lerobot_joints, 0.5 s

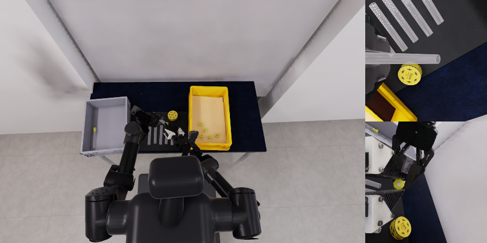R joints 1 -18 38 -95 -49 5 -9, 512 53 186, 78 53 -33, 31 -79 -53, 22. L joints -24 4 -12 -75 100 24 70, 554 96 158, 35 -25 -90, 75 -50 43, 19. Camera 21 -29 1385, 39 -1 -92, -1 -100 1
{"right_j1.pos": 1.2, "right_j2.pos": -18.4, "right_j3.pos": 37.7, "right_j4.pos": -94.6, "right_j5.pos": -49.3, "right_j6.pos": 5.3, "right_j7.pos": -9.0, "right_grip.pos": 27, "left_j1.pos": -23.6, "left_j2.pos": 4.2, "left_j3.pos": -12.2, "left_j4.pos": -75.0, "left_j5.pos": 100.1, "left_j6.pos": 24.1, "left_j7.pos": 69.6, "left_grip.pos": 23}

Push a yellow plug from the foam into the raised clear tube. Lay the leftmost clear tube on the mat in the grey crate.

{"right_j1.pos": 2.3, "right_j2.pos": -16.2, "right_j3.pos": 39.4, "right_j4.pos": -89.7, "right_j5.pos": -47.2, "right_j6.pos": -2.9, "right_j7.pos": -7.4, "right_grip.pos": 12, "left_j1.pos": -23.5, "left_j2.pos": 4.1, "left_j3.pos": -12.5, "left_j4.pos": -74.9, "left_j5.pos": 100.4, "left_j6.pos": 24.6, "left_j7.pos": 69.9, "left_grip.pos": 8}
